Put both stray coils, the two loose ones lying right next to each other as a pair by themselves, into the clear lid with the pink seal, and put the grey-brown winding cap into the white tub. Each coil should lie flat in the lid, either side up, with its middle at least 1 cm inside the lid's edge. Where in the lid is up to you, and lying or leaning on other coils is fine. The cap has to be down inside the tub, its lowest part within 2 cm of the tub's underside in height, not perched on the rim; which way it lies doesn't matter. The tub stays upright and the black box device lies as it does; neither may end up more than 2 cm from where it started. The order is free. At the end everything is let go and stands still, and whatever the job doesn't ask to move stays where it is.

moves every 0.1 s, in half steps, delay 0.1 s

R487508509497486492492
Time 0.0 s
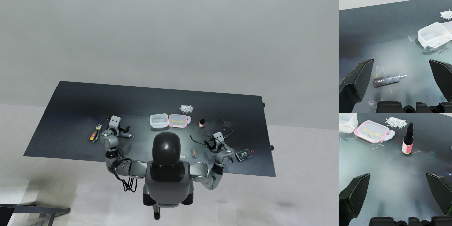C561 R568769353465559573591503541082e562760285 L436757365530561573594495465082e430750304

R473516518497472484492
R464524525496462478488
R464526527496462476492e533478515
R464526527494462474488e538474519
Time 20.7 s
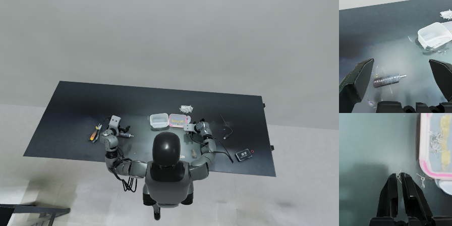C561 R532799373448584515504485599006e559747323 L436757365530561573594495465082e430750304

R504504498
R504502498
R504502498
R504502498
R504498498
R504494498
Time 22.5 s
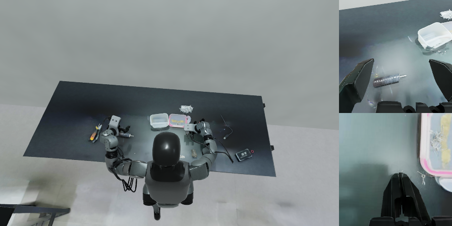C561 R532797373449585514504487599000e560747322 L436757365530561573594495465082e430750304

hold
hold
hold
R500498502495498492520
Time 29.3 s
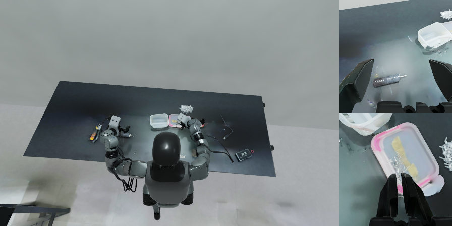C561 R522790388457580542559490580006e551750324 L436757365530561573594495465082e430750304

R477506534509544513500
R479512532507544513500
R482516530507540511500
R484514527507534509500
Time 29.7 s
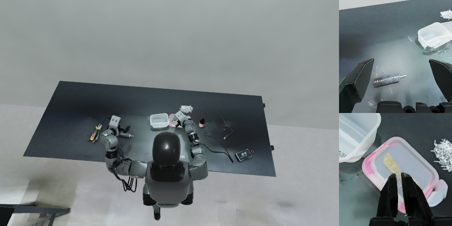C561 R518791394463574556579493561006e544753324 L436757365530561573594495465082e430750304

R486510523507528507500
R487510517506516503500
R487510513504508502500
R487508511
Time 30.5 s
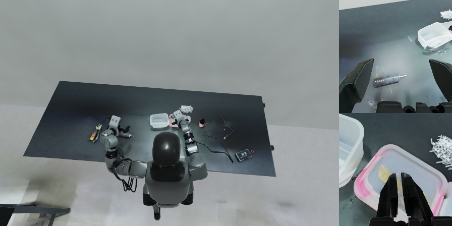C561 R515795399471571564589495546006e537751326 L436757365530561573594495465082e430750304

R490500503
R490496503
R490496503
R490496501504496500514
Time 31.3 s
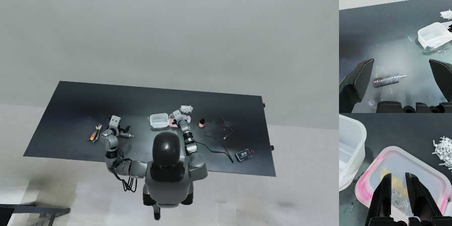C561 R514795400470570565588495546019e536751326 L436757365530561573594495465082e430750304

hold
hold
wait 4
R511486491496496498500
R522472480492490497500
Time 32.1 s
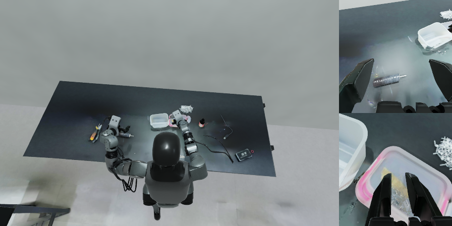C561 R514795400470570564588495547019e537751326 L436757365530561573594495465082e430750304

R538466469487480491505
R545470464483474489505
R549484458479470488506
R548496454477470490500
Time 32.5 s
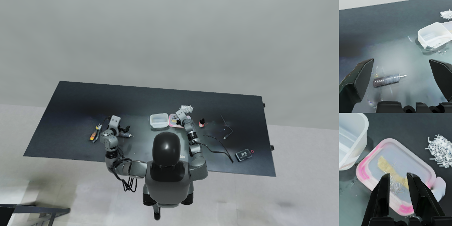C561 R520790395466576555582495558024e543751325 L436757365530561573594495465082e430750304

R533500467485482493500
R530506471488484495500
R526510474488484495500
R536510477487484493500
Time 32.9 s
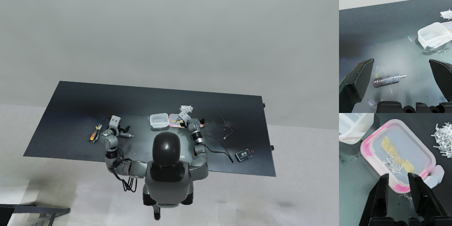C561 R525790389462583542572498569026e550750325 L436757365530561573594495465082e430750304

R527510482490490497500
R523508488494492497500
R519506490496494498500
R521508490494494497500
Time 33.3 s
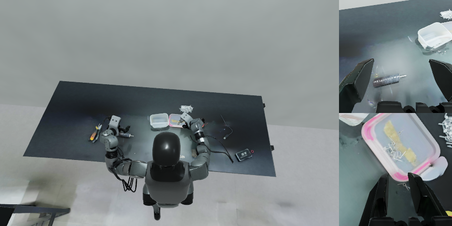C561 R529792386461586534566500575026e553749325 L436757365530561573594495465082e430750304

R521508492494494497500
R521510492494496497500
R522508494496496496500
R518504497
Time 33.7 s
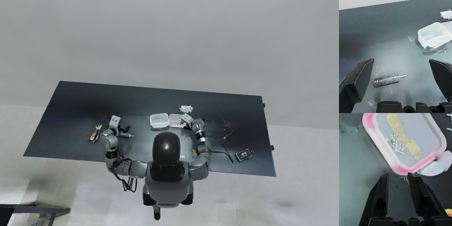C561 R530794384461588529563502578026e554748325 L436757365530561573594495465082e430750304

R516502501
R512498503
R512498503
R510496503
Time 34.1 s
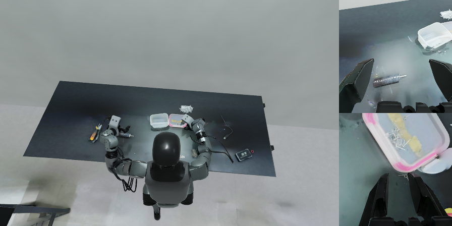C561 R531795383461588527561503579026e554748325 L436757365530561573594495465082e430750304

R510496503
R508498503
R504498502
hold
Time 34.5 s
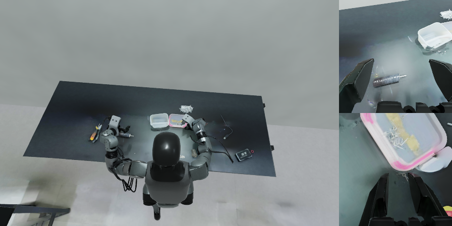C561 R532795384462588528562502578026e554747325 L436757365530561573594495465082e430750304

hold
hold
hold
R502514500
R506526502
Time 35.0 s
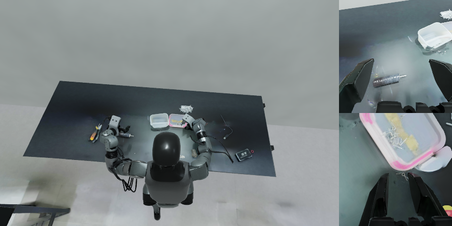C561 R532795384462588528562502578026e554748325 L436757365530561573594495465082e430750304

R506532500
R500530500
R494516500
R494508500
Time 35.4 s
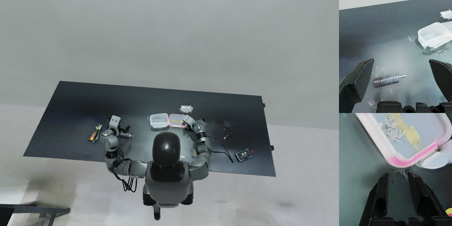C561 R534799384462588528563502578026e553748325 L436757365530561573594495465082e430750304

R496506496
R496506496
R497506488
R498506478
R500504472
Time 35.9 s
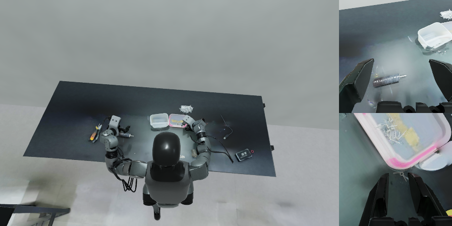C561 R533799384462588529562501578027e553748325 L436757365530561573594495465082e430750304

R502504474
R502504476
R502504478
R502504478
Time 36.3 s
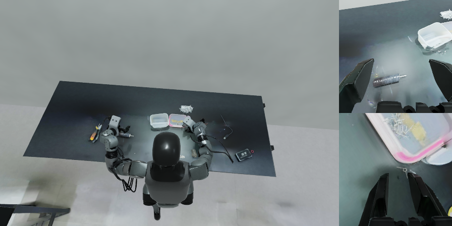C561 R534799380462588529562501578027e556750321 L436757365530561573594495465082e430750304

R502504478
R503504484
R501504490
R501504492
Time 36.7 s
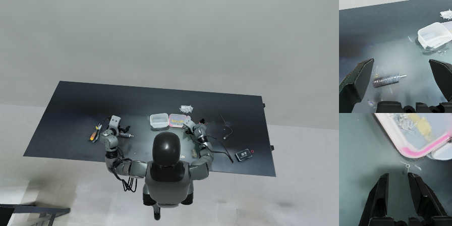C561 R534799378462588529562501578027e557752319 L436757365530561573594495465082e430750304

R502506494
R502504494
R502504494
R502504494
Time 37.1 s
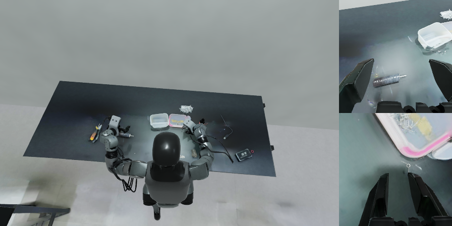C561 R534799378462588529562501578027e557752319 L436757365530561573594495465082e430750304

R502504496
R502504496
R502504496
R502504496
R502504498
R502504498
R502504498
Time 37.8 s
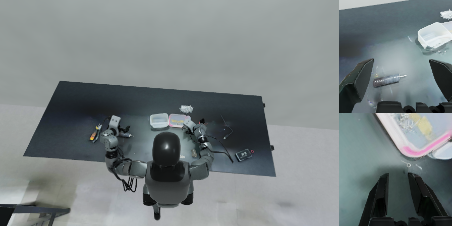C561 R534799378462588529562501578027e557752319 L436757365530561573594495465082e430750304

R500504498
hold
R502496500
R504488502
R504486506
R501484516
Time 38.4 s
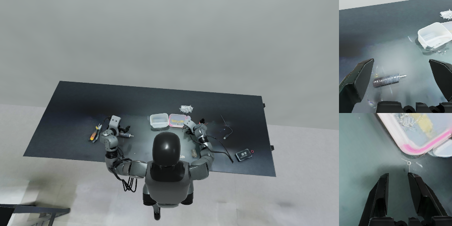C561 R535799377462588527563503578027e557751319 L436757365530561573594495465082e430750304

R487486531
R475488540504496500500
R477494532506496500500
R488498519506496500500
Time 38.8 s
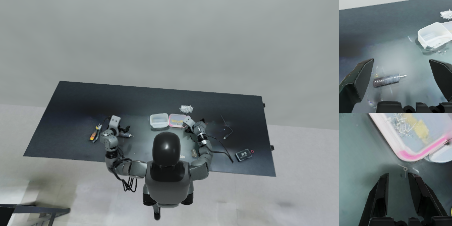C561 R533798380462589526563505578027e556750322 L436757365530561573594495465082e430750304

R493500513506496500500
R493506513506496500500
R493504511
R495504506
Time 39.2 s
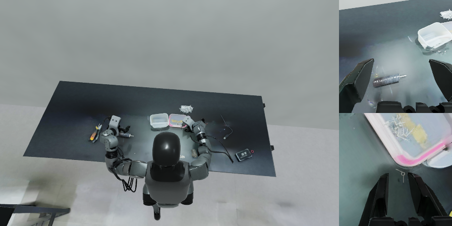C561 R533799382461588527562503579027e554749324 L436757365530561573594495465082e430750304

R494502500
R494502500
R495502492
R497502484
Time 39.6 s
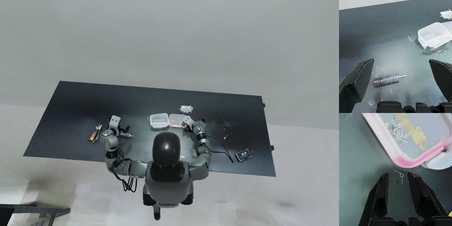C561 R532799382461588528562502579027e554749323 L436757365530561573594495465082e430750304

R496502480
R498502480
R499502482
R501502482
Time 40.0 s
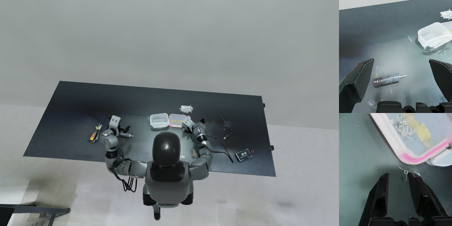C561 R532799379461588529561501579027e556751321 L436757365530561573594495465082e430750304

R501502482
R501502484
R499502490
R500502494
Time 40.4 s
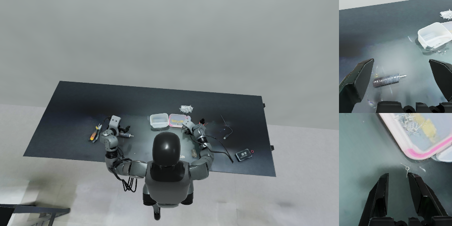C561 R532799377461587529561501579027e557752319 L436757365530561573594495465082e430750304

R500502496
hold
hold
hold
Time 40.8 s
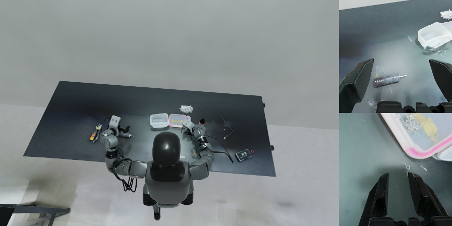C561 R532799376461588529561501579027e557752318 L436757365530561573594495465082e430750304

R502494502
R502484504
R501482510498488496500
R500480520500476494500
R496484528502464494490
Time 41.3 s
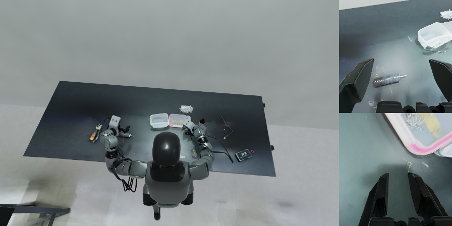C561 R533798376461589524560504580027e558751320 L436757365530561573594495465082e430750304

R496490526502462494490
R496496520500462494494
R495500514500462494500
R493502511502472496500
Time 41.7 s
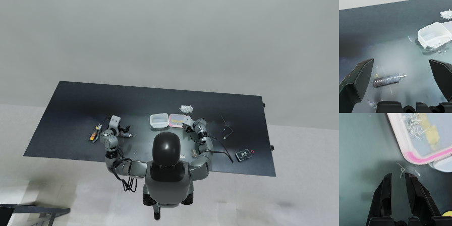C561 R533798378460591514543504590018e555746326 L436757365530561573594495465082e430750304

R495502508504484498500
R493500509506494500500
R493502511506496500500
R493504511506496500500
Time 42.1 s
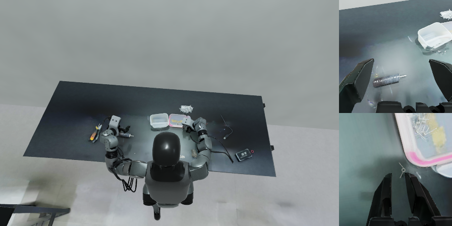C561 R533799378460591510535505593017e553744328 L436757365530561573594495465082e430750304

R493504509
R494504504
R494504502
R494502502
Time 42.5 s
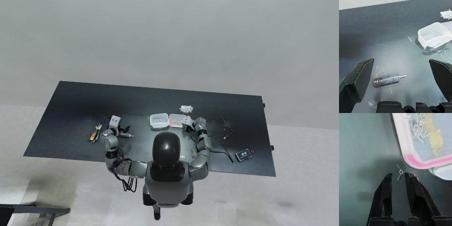C561 R533799379460591511534504594017e552744329 L436757365530561573594495465082e430750304

R494502502
R494504502
R494504502
R494504502
R490502503
R484502503
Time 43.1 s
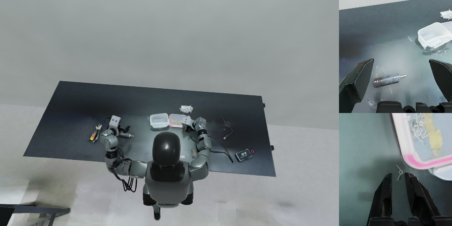C561 R532799379460591511534503594017e552744329 L436757365530561573594495465082e430750304

R486502503
R488502503
R490502501
R490502501
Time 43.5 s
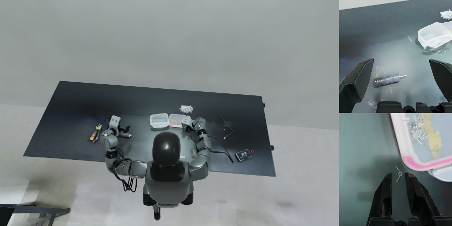C561 R532799380460591512535503594017e552744329 L436757365530561573594495465082e430750304

R490502501
R490502501
R490502501
R490502501
R488502501
R488502501
R488502501500498500489
R488502501500496500489
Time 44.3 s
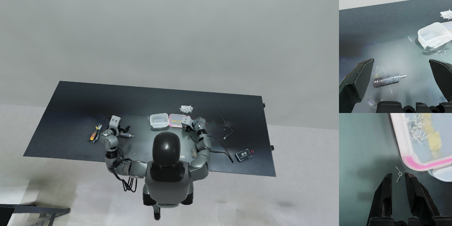C561 R532799380460591512535503594014e552744329 L436757365530561573594495465082e430750304

R488502499500496500495
R490502499
R492500501
R494502500
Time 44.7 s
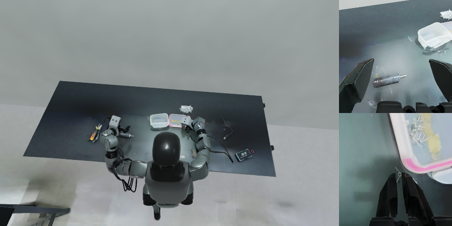C561 R531799380460591512535502594007e551743329 L436757365530561573594495465082e430750304

R496502500
R496502500
R496502500
R496502498
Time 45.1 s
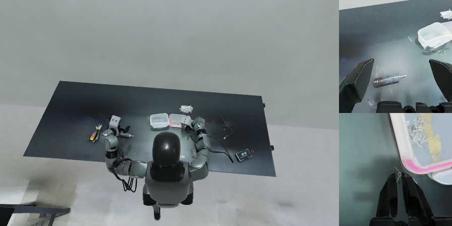C561 R531799380460591512534503594007e551743330 L436757365530561573594495465082e430750304

R496502498
R496500500
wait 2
R500496500
R500490500
R500490500
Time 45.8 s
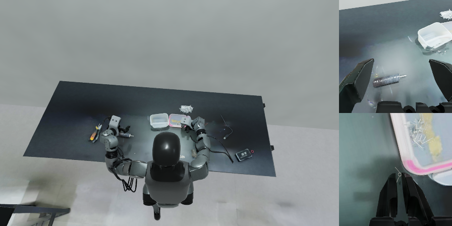C561 R531799380460591512534503594007e551744329 L436757365530561573594495465082e430750304

R502490502
R502490506
R503490508
R503492508502500500506
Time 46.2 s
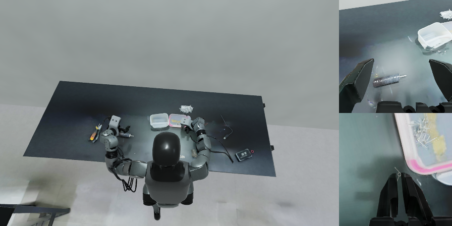C561 R530799379460591511534504594006e552744329 L436757365530561573594495465082e430750304

R503492508
R501492508
R499494508
R498494506
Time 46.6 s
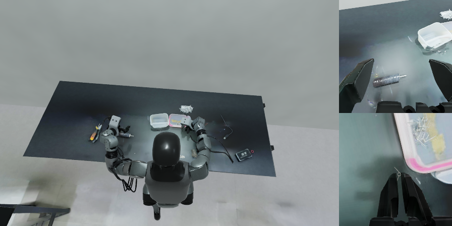C561 R531799379460591510534504594005e552744329 L436757365530561573594495465082e430750304

R498496506
R498496502
hold
hold
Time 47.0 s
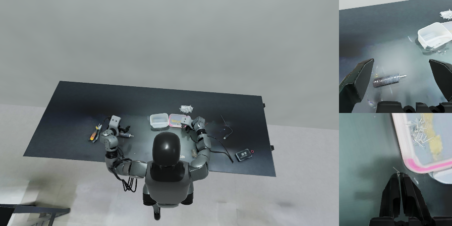C561 R531798379460591511534503594002e552744329 L436757365530561573594495465082e430750304

hold
R500500500500500500514
hold
R500500500500500500496
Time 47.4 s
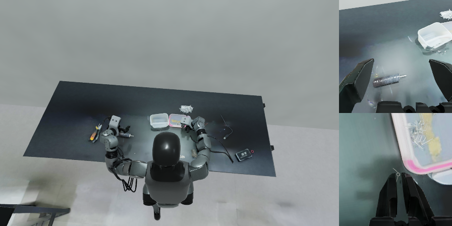C561 R531798379460591511534503594011e552744329 L436757365530561573594495465082e430750304

R500500500500500500491
hold
R500500500500500500505
R500500500500500500505
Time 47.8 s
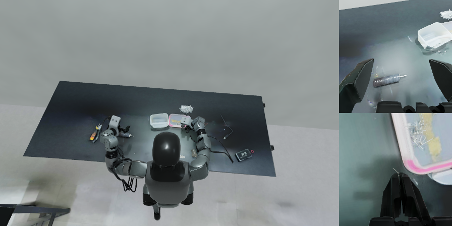C561 R531798379460591511534503594001e552744329 L436757365530561573594495465082e430750304

R499496492500492500506
R501492484498484498506
R499492482498478498516
R495496484498476496514
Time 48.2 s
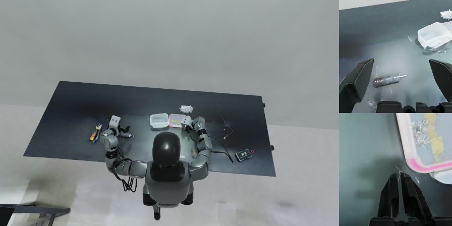C561 R531797378460591509529504596008e553744328 L436757365530561573594495465082e430750304

R495502488498484498521
R498506494500492498515
R498502500500498500508
hold
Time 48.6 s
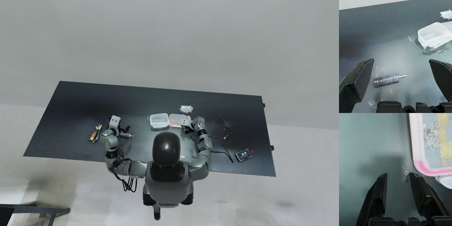C561 R530798376460592505521504598031e553744328 L436757365530561573594495465082e430750304

hold
R496500502
R496500502
hold
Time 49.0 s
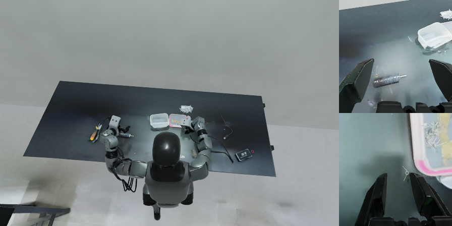C561 R530798376460592504521505598032e553744329 L436757365530561573594495465082e430750304

hold
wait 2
R500502502
R498506502
R500508502
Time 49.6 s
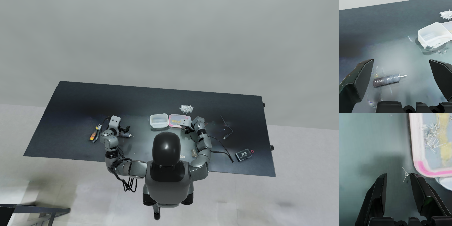C561 R530798376460592504521504598032e552743329 L436757365530561573594495465082e430750304

R502512500
R502512500
R500508500
R502506498
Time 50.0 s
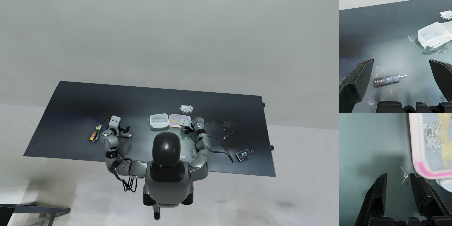C561 R530799377460592505521504598032e551743330 L436757365530561573594495465082e430750304

R504506496
R504506496
R504506496
R504506496
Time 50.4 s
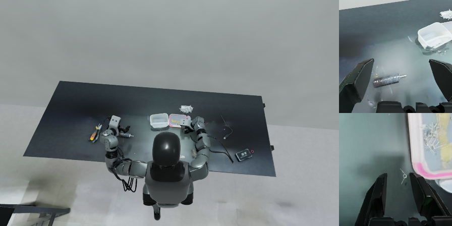C561 R530799377460592505520504598032e551743330 L436757365530561573594495465082e430750304

R504506496
R502504496
R504504496
R504504496
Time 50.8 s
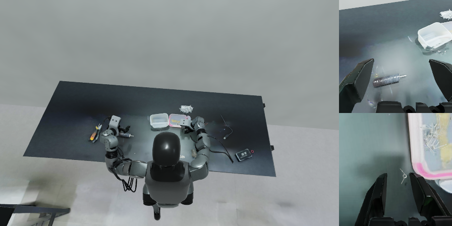C561 R530799377460591505520504598032e551743330 L436757365530561573594495465082e430750304

R503506494498500498474
R504504496500500498474
R503504494498500500485
R502504494
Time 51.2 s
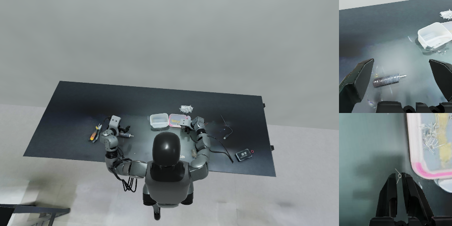C561 R530799377461592506521503598007e551743330 L436757365530561573594495465082e430750304

R503504494
R502504496
R502504496
R503504494
